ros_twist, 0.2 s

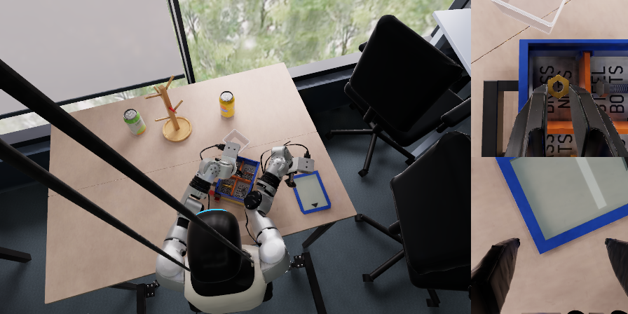R 313 -284 53, -14 -41 -90, -95 30 2, 72. L 376 -59 87, 50 -23 -83, -41 -91 0, 16. Camera -87 -39 1041, 46 -3 -89, -11 -99 -2

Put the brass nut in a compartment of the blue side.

right_twist: {linear: {x: 0.000, y: 0.000, z: 0.000}, angular: {x: 0.00, y: 0.00, z: 0.00}}
right_gripper: {position: 0.072}
left_twist: {linear: {x: -0.002, y: 0.001, z: -0.096}, angular: {x: 0.00, y: 0.00, z: 0.00}}
left_gripper: {position: 0.000}
